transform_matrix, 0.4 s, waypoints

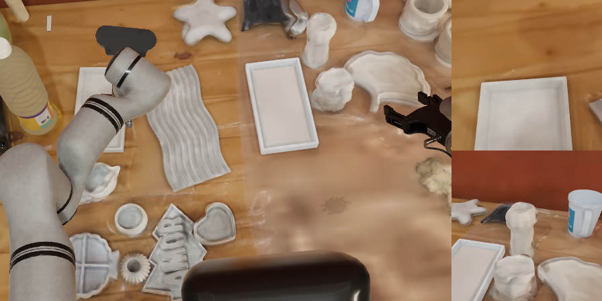R 427 -315 122, 78 24 -57, 29 -96 -1, 63. L 541 196 17, 37 18 -91, -9 -97 -22, 20. Camera -27 60 990, 42 -5 -91, -11 -99 0
right matrix: 0.550 0.292 0.783 0.427 0.159 -0.956 0.245 -0.315 0.820 -0.010 -0.572 0.122; gripper: 0.063
left matrix: 0.924 -0.086 0.373 0.541 -0.162 -0.971 0.176 0.196 0.347 -0.222 -0.911 0.017; gripper: 0.020

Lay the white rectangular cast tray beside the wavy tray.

left matrix: 0.923 -0.085 0.375 0.541 -0.162 -0.971 0.178 0.197 0.349 -0.225 -0.910 0.039; gripper: 0.021
